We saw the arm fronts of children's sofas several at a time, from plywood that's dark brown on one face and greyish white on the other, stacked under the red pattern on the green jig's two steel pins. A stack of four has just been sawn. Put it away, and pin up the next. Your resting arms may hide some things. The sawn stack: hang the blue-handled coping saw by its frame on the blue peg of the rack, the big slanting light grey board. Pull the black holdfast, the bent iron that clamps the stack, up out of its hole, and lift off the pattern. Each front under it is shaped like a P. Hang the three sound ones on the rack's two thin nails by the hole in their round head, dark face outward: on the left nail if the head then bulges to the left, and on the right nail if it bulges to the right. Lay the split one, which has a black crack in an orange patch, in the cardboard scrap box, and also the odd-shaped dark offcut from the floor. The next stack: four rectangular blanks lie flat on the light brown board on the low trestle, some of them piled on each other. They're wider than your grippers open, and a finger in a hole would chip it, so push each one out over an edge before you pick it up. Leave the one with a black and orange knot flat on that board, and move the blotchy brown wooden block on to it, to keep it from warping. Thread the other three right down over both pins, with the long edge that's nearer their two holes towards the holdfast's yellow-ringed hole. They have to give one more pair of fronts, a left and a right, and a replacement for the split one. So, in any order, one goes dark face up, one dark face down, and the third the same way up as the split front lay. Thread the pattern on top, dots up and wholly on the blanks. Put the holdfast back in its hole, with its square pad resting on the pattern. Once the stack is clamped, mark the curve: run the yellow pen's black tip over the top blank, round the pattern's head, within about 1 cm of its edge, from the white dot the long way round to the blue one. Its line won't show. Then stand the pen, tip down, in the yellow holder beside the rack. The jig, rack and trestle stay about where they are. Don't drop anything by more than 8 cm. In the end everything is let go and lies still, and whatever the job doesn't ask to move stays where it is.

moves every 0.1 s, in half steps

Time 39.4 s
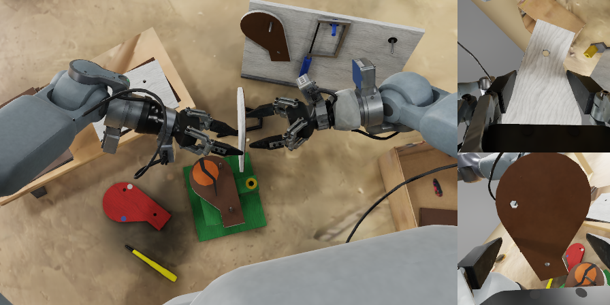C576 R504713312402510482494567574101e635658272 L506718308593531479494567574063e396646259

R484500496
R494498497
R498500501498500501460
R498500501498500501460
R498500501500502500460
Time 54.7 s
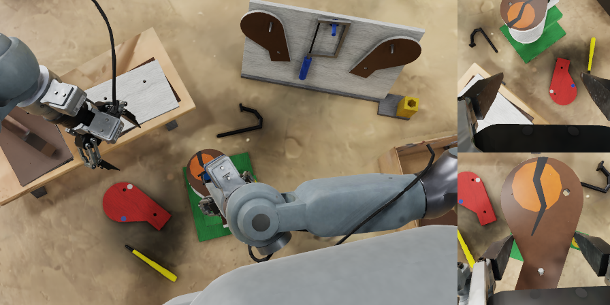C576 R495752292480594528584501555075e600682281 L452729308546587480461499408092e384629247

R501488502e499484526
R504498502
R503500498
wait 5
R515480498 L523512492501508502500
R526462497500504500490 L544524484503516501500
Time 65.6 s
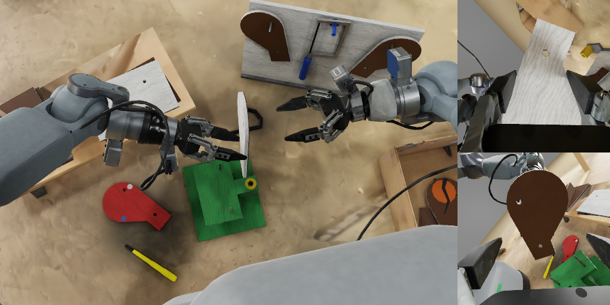C576 R521711314403513481494566575101e640652268 L507718306594531483491568572063e394643257

L491498517510512494490
L494504513
L494504506
L498502504
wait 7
R482502497
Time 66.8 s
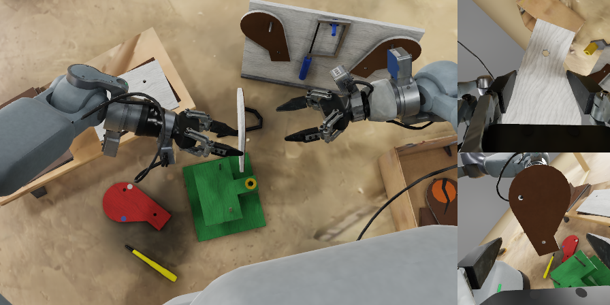C576 R521711314403513481494566575101e640652268 L506718307593530481494566575062e396644260

R464504493499502503500
R444502486
R437504483499502505500
R443502484
R453502486
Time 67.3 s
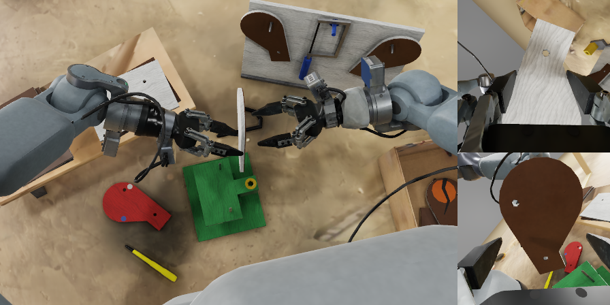C576 R508713312402511483494566575101e636658269 L506718307593530481494566575062e396644260

R465502490
R470502492
R484500496
R492498498
R497500499500500500460
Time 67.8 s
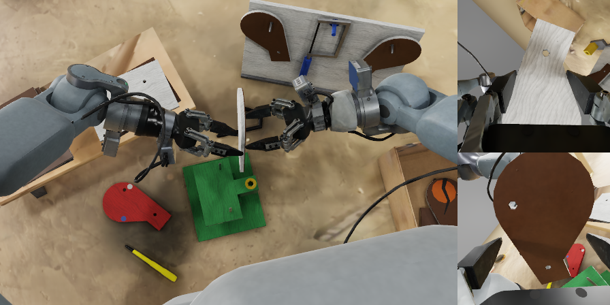C576 R503713311402511483494566575096e634660270 L506718308593530481494566575062e396644260

R497500499500500500460
R497500499500500500460
R497500499500500500460
R497500499500500500460
R497500499500500500460
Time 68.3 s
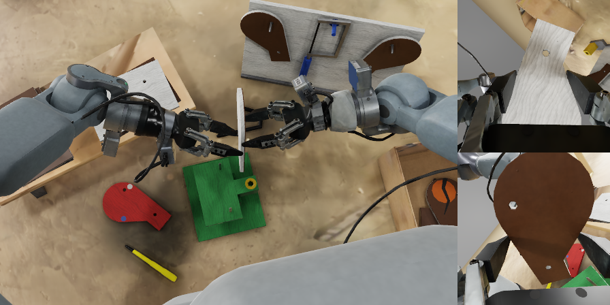C576 R503713311402511483494566574083e634660270 L506719308593530481494566575062e396644260

hold
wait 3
L500500500500500500521
L502500499500500500521
L502500499500500500518
R504500500 L500500500500500500506
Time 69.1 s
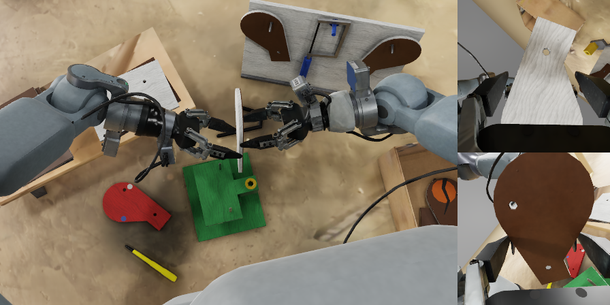C576 R502713311402511483494566575083e634661270 L506718307593530481494566575082e396644260

R504500500
R504500500
hold
L475494505
L452486509
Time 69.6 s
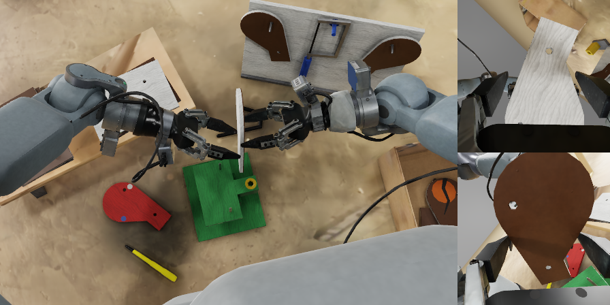C576 R503713311402511483494566575083e634660270 L504717307594529480495566575082e394643258

L427486517486480503487
L419486516473466506487
L433490504463456507491
L458490499458450508500
R522508510502512499490 L468492488456452504500
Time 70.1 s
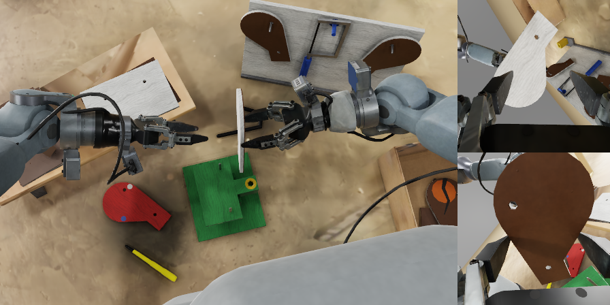C576 R504713312402511484495566575083e635659269 L487715312594533507467583545070e385636242

R544516521502524499490 L471490489455452503500
R578532531502540496490 L470496496454452501500
R596538539502550496490 L471496498454456496500
R607546538501554495490 L472502504451458491500
R605544539501554497490 L470506512450458489500
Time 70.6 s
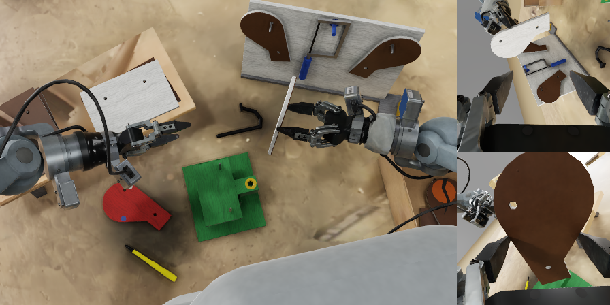C576 R526721323404512525527564572083e645650256 L479714314587539531463592488070e380630227

R606542536498554497490 L471510519449460483500
R608544540497554495490 L471512521450462478500
R607542538495554496490e511492455 L468522528451464475500
R605542539495554496490e505504453 L465524532452464472500
R606542541494556497490 L467526535452466472500
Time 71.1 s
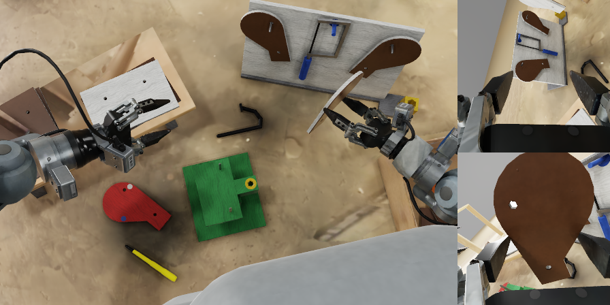C576 R554732335429517569561564547083e648647246 L472716322583536544497580440070e380631227

R604542542492554498490 L468526532451466471500
R603542540490554499490 L467524535452464472500
R606542541487554498490e489530449 L468526532453464474500
R605540539486554499490e485536442 L469524534454460476500e501512495
R607536542487554501490 L470524531454458476500e500512488
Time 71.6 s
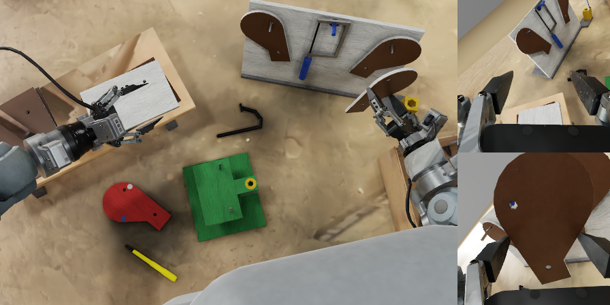C576 R583743346471527592576565505083e646652236 L464722332574537556541542419070e381633229

R606536545487554501490 L472518528455456477500
R606536545487554501490e467552463 L473520525455454482500
R582526538491542501490e464554458 L476516523457454485500
R566520527494532501490 L479514524460452486500
R536512514496516500490 L479510524460450491500
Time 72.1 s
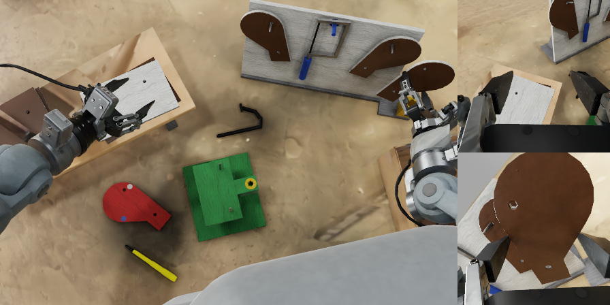C576 R604750354506536593571564471083e640662229 L456728339551554567579501439070e381633228

R509500508e480522472 L480512518460450495500
Re476524463 L485508518462450499500
R505504497 L488510516462450501500e510526526
L488508516462450506500e517536541
Re481518474 L490508515463448507500
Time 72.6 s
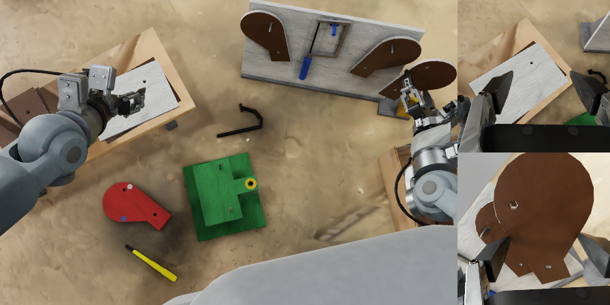C576 R605750355506536593570564470083e637665225 L449733343517579559599489487070e383638235

Re475524464 L489508513464450509500
R505502497 L486508515463450512500
L480506518470460512500
L485504518480470509500
Re478518473 L483504510490484506500
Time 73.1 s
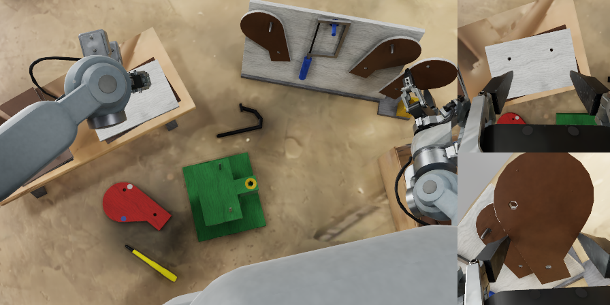C576 R605750355507536593570564470083e635667222 L446735345492593537597498524070e392645252

Re479518475 L492500507
R503502498 L494500501
L496500500
L496500500
hold
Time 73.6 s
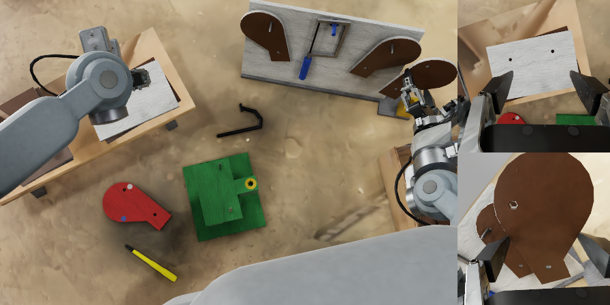C576 R605750355507536593570564470083e633669219 L446735345491593536597499525070e393645254

hold
hold
hold
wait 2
R470500504 L497518518499496498500
R443500510 L495536535497492499500
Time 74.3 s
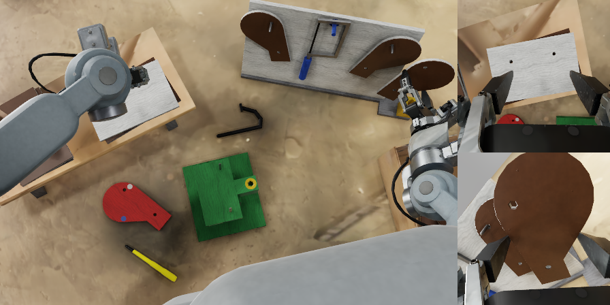C576 R602751355507537593571564469083e631671219 L445737348491593536596499527070e395646256

R430496515e458542494 L492562562495486499500
R440492516e455542489 L488582580494482497500
R455494510 L480592585493478500500
R465492511 L474592584493478500500
R471496510 L481586555495486499500
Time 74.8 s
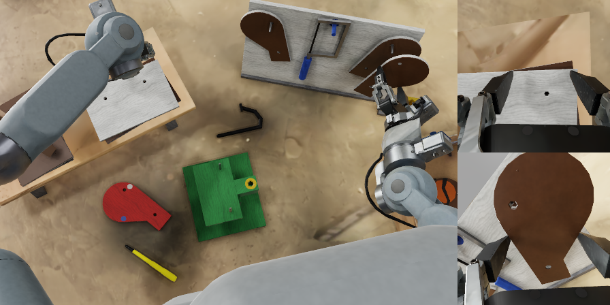C576 R590751357507537593571564470083e624678218 L444757368489595530591498541070e410654270

R476496511e471522494 L480580525497490502500
R486496512e469522490 L492556493498498504500
R494498510 L511530480498504501500
R500498512 L522510474500518500500
R499498510 L531504473502532499500
